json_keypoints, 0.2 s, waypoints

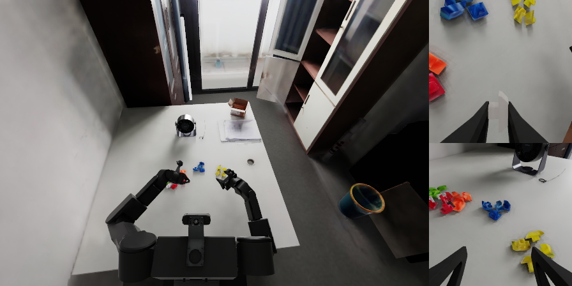R 481 -113 118, 66 67 -34, 71 -70 0, 71. L 453 105 105, 15 -65 -74, -36 -73 57, 20. Camera -98 -53 1158, 63 -1 -77, -1 -100 1
{"right": {"points": [402.4, -192.8, 158.9, 449.2, -80.7, 117.6, 513.8, -144.4, 117.7]}, "left": {"points": [435.9, 183.4, 194.7, 446.2, 90.5, 116.8, 460.6, 119.7, 94.0]}}

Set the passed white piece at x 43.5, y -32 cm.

{"right": {"points": [421.0, -185.0, 164.7, 453.1, -68.0, 123.1, 525.2, -122.8, 123.0]}, "left": {"points": [460.8, 175.8, 190.6, 471.9, 78.2, 119.4, 482.6, 102.0, 96.9]}}
